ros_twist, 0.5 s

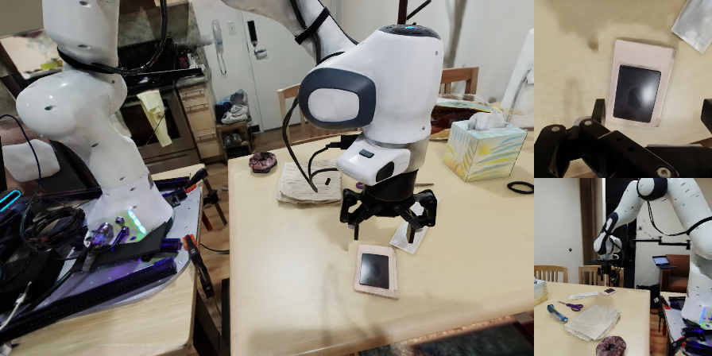R 514 -285 81, -3 -1 -100, 92 -39 -2, 88. Camera 304 -603 471, 6 84 -53, 97 -17 -17

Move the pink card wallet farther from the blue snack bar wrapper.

twist: {linear: {x: -0.003, y: -0.002, z: -0.016}, angular: {x: 0.00, y: 0.00, z: -0.03}}
gripper: {position: 0.088}
